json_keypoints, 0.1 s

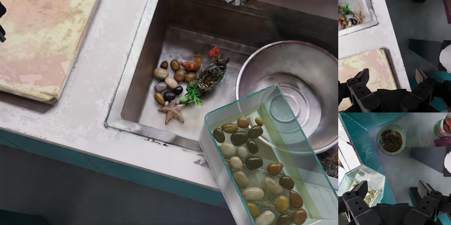R 333 -306 500, -1 -1 -100, -100 0 1, 85. L 332 282 502, -3 -1 -100, -100 -6 3, 83. Camera 297 -77 1031, 24 17 -96, 59 -81 0
{"right": {"points": [333.6, -304.3, 620.4, 385.3, -305.8, 500.1, 280.4, -306.0, 500.8]}, "left": {"points": [335.9, 283.4, 621.8, 280.8, 279.4, 503.5, 383.8, 285.1, 500.3]}}

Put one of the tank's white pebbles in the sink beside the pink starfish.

{"left": {"points": [348.2, 235.5, 620.2, 299.5, 227.5, 501.3, 391.6, 241.5, 499.2]}}
